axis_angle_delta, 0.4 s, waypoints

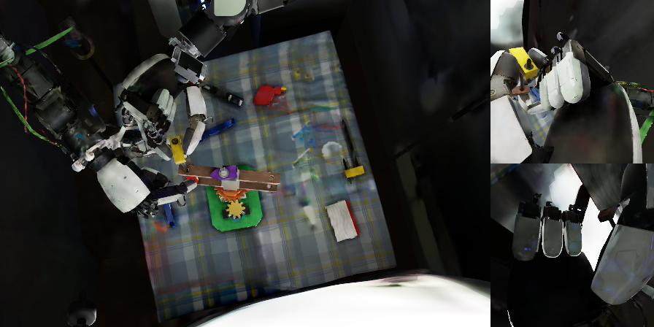R 461 -116 148, 0 100 2, -99 0 12, 45, tips 38 110 73, 40 39 80, 22 77 8, 37 76 -6, 51 75 -20. L 464 -111 298, 86 5 -50, 5 -100 0, 14, tips 45 -88 66, 42 -46 68, 27 -70 9, 41 -69 -5, 55 -66 -17. Camera 666 -52 1104, -19 5 -98, 23 97 0

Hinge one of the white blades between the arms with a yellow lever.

right position: 0.0 0.0 0.0; rotation: -0.79 -0.44 -0.42 0.2; gripper: 2.9; thumb: 0.0 0.1 0.0; index: 0.0 0.0 0.0
left position: 0.0 -0.1 -1.0; rotation: 0.23 -0.68 -0.70 0.2; gripper: 0.0; thumb: 0.0 0.0 0.0; index: 0.0 0.1 0.0
